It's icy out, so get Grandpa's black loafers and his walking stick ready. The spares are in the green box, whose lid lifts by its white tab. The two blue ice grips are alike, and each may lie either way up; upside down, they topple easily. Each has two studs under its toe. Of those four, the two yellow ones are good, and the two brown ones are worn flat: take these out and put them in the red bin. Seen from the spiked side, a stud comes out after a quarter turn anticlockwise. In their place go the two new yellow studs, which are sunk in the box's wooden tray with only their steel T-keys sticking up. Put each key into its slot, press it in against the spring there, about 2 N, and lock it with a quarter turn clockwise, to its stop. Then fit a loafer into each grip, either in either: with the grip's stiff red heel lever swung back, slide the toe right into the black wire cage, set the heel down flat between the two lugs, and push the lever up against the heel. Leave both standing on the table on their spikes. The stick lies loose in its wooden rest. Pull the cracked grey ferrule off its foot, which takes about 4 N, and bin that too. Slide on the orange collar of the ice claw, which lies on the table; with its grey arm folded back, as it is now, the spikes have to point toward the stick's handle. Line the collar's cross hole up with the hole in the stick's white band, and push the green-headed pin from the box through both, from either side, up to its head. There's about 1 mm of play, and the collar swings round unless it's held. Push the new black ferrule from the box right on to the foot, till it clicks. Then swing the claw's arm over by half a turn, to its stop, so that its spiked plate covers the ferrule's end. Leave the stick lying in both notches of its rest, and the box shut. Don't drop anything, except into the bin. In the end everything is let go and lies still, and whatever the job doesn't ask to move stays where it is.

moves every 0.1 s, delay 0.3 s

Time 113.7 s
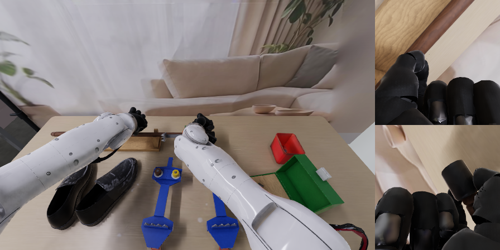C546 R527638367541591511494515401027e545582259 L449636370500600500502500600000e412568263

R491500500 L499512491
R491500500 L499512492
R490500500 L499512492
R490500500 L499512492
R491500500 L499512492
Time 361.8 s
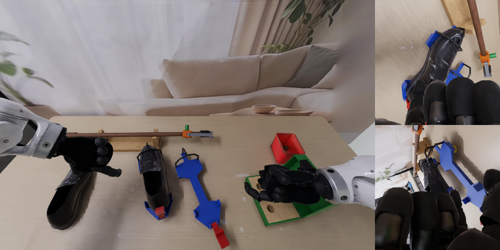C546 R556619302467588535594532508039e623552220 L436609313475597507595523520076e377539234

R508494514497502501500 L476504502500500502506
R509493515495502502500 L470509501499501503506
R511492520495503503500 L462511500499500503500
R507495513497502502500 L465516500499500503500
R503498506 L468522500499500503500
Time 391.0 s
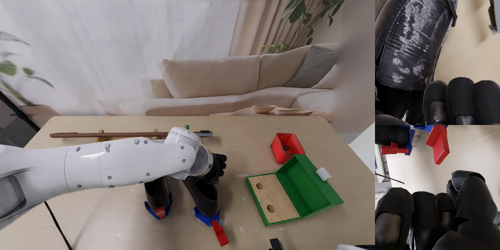C546 R531643258480585548594502535000e624549214 L514632316460591509588535533059e426558274

L496506496
L496506496
R497509506 L495507496
R493518512501501501500 L495508496
R493518514 L495509496
R494514512499501499500 L494509495
R496501510 L494509495
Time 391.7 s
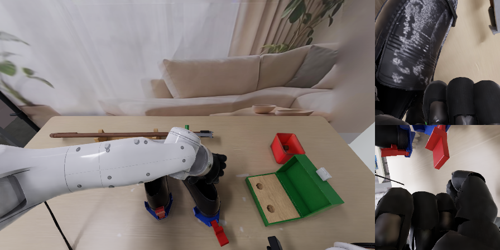C546 R530646260480585549594502535000e623552214 L514632316460591509588535533059e426558274

R498489508498500499500 L494509495
R498484507497500499500 L495509495
R498483507497500499500 L495509495
R497482509497500499500 L495509495498499502490
R497482510497500499500 L495509495498499502490
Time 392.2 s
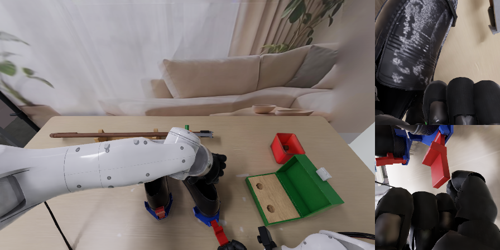C546 R528646265482587546594502534000e622557217 L514632316460591510588535533059e425558274

R496483511497500499500 L495509495
R496484512497500499500 L496509494
R494485514497499499500 L496509494
R494486515498499500500 L496509494
R495490511 L496509494
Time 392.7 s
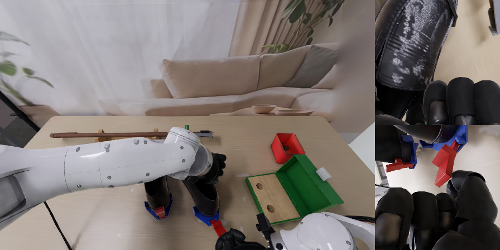C546 R527639269485590540594502533000e622555219 L514632316460591509588535534059e425558274

R496494509499500500500 L496509494
R496496509498500499500 L496508494
R495495510498500499500 L496508494
R496496508 L496509494
R497497508 L496508494
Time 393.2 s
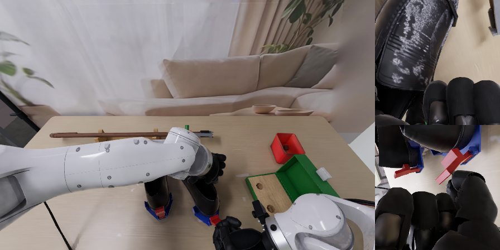C546 R525635273485592537594502534000e621557221 L514632316460591509587535534059e425559274

R497497508 L496508494
R496497509 L496509494
R497498507 L496508494
R498498506 L497508493
R499498504 L497508492
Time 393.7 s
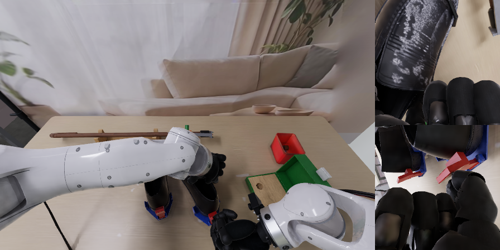C546 R524634277486593535594501534000e620559223 L513632316460591509587535534059e425558274

R499498504 L498509492
R499498504 L498509492
R499498504 L498508492
R499498504 L498508492
R499498504 L498508492
R499498504 L498508492
R502494494 L498508493
R505490485500500500500 L498507493
R505493485 L498507493
R503491490 L498506494
R503487493 L498506494
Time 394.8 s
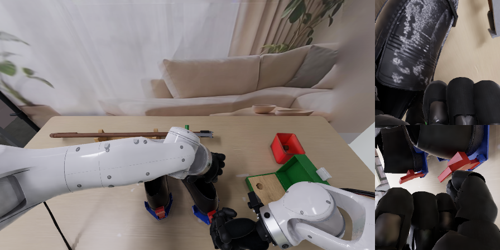C546 R525632275486593535594501534000e620558223 L513632317460591509587535534059e425558274

R503487493 L498506494
R502490494 L498506495
R502493495 L498505495
R502494495 L498505495499500501490
R502495496 L498505495
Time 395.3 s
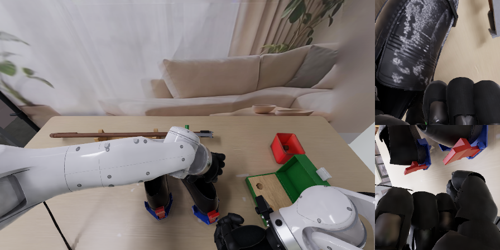C546 R526627272486593535594502534000e623553220 L513632317460591509587535534059e425558274

R501497497 L499504496500500501507
R501499498 L499504497
L499503498500500500514
L499502498500500500514
L500501498500500500524
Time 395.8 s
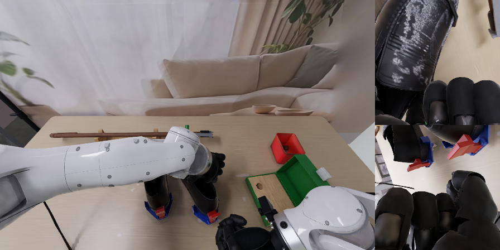C546 R526625271486593535594502534000e623550220 L513632317459591509587535534059e425558274

L502499499500500500519
L502499499500500500508
L502499498
L502499498
L502499498
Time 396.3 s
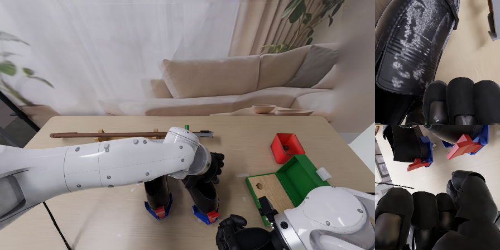C546 R526625271486593535594502534000e623550219 L512632317459591509587536535085e425558274

L502499499
L502500499
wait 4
L506486498
L512473497
L513475499
R504494513500506501500 L505477500
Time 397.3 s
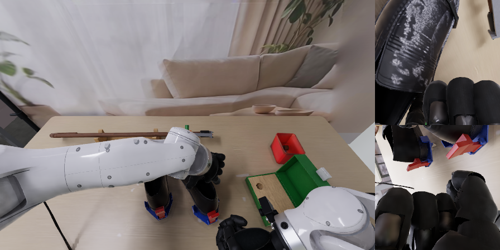C546 R526625271486593535594502534000e624550219 L513631316458591508586536535085e426558275

R507487526499512501500 L499475499
R510484531500513501500 L499471501
R510484532500512501500 L488473501
R512484533500513501500 L477475501
R511485531500513501500 L474477502
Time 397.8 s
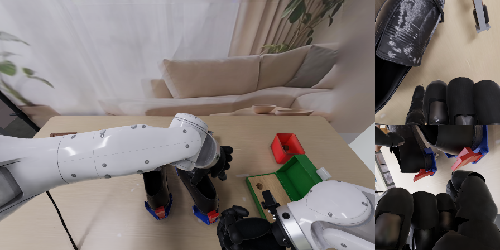C546 R528621278489593535598504522000e624549219 L516618315459591509587536535085e425554276

R513486530499513501514 L473480502501500499500
R515486531499514501512 L469482501502501499500
R515487528500513501509 L470485501
R515488526499512501522 L470488500502501499494
R517488527498514502522 L467491500503501499494
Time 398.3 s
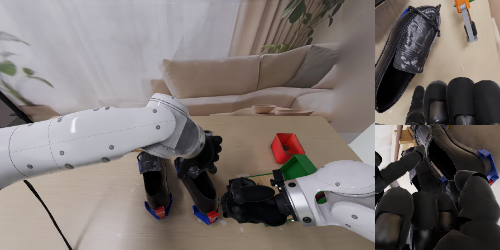C546 R533614291494594534600507501006e624547219 L505608315460591510587535535085e415549274

R517489526499513501510 L468493500503501499500
R519490524498512501522 L468494500502501499496
R520490524497513502521 L465494500502501499495
R520491523498512502511 L467494500502501499500
R521492520498512502500 L467494499503501499500
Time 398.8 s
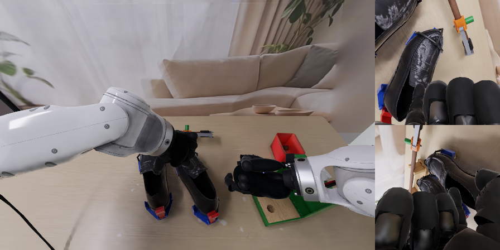C546 R542608304499595531596509475041e625545219 L488603315462591514589532534079e400545265

R524492520497514502500 L465494499503501499500
R523493519497513502500 L467496499502501499500
R523493517497512503500 L468495499502501499491
R526493517497513503500 L465495498502501498491
R525494516497512502500 L467495499
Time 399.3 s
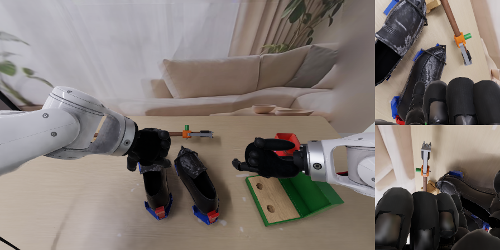C546 R552604313501597524588511453050e625543219 L472600316464591520590528533076e387542253

R525495513497512503500 L466496499502500499496
R527495512496513504500 L465494499503501499500
R526496511496512503500 L467495499502500499500
R526497509496511503500 L467495500502500499500
R529497508495512504500 L464494500503501499500
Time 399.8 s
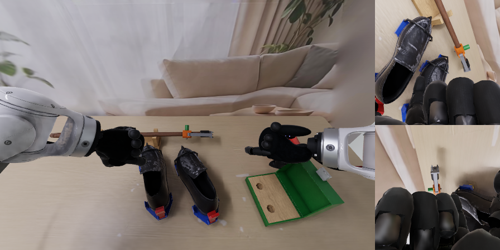C546 R564602319499599517575512435050e626540217 L455597316467591524592524532062e379538239

R528498507496512503500 L465494501
R528499505495512504500 L466494500502500499491
R529500502494512505500 L464494501503501499491
R529500502495511504500 L464495501503500499500
R531501500495512505500 L480498500
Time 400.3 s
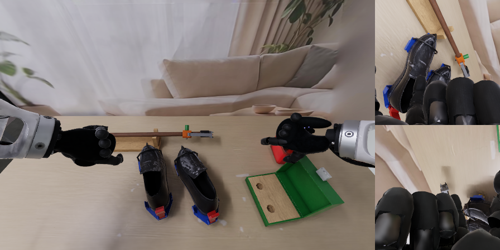C546 R576601322493599508559511420050e626536215 L440594315470591529593521530057e374534227

R536502497494513507500 L492500500
R529503497495510504500
R528505494495509505500
R530506491494511508500
R530506492494510505500
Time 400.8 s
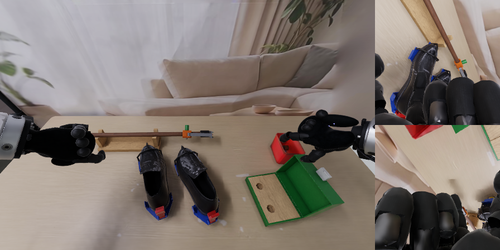C546 R590600321485599502542508410050e627531213 L432593316471590532593519531053e373532221

R527507490495509505500
R528508487495509507500
R531510486495509506500
R525510488496508505500
R519509490497506504500
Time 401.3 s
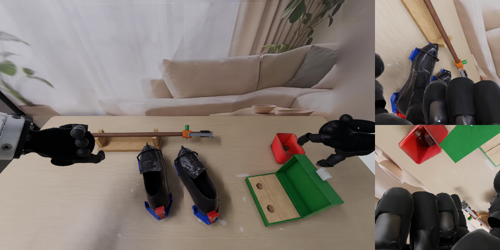C546 R603603316471596496525503403050e627525210 L431593316471590531593519531053e373532221

R515507491497504504500
R513505493498504503500
R512505495498503502500
R509504495499503502500
R508504496499503502500
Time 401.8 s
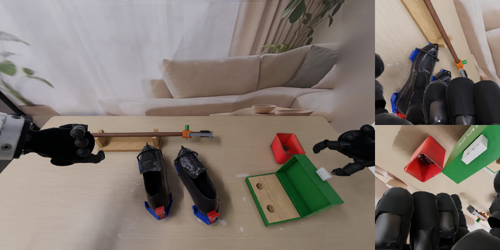C546 R612606311462592494515500401050e626522209 L431593316471590531593519531053e373532221

R508504495
R508503496499502501500
R507503497499502502500
R504503498
R502502499
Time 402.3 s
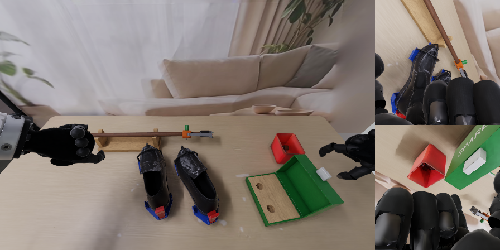C546 R615607309459591494511499401050e626521209 L431593316471590531593519531053e373532221

hold
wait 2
R497510500
R494516500
R493516498
R494512499
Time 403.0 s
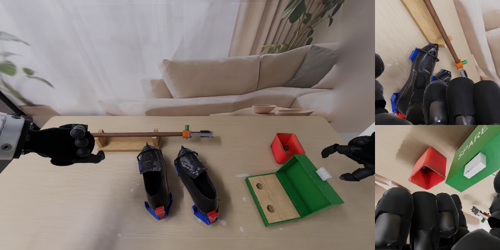C546 R616608309458591494510499401050e626522209 L431593316471590531593519531053e373532221

R494511500499501500500
R495510499
R496508499
R496507500
R496507500
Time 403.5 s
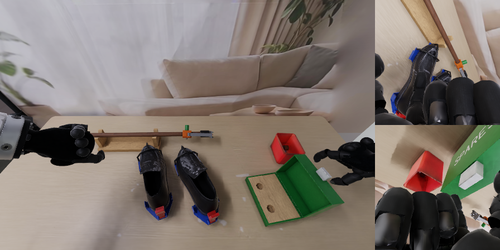C546 R613615308458591494509498400050e627525210 L431593316471590531593519531053e373532221

R496507499
R497507499
R497504500500500500473
R499502500500500500473
R500501500500500500489
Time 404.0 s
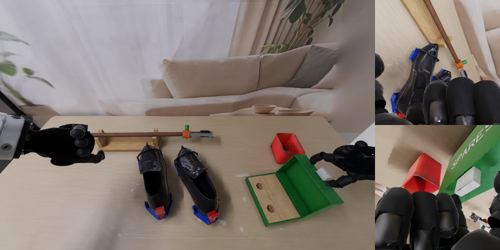C546 R612618308458591494509497400050e627526210 L431593316471590531593519531053e373532221

hold
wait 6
R486495498502500492500
R472489496503500484500
R473490495501498490500
R469492495501498491500
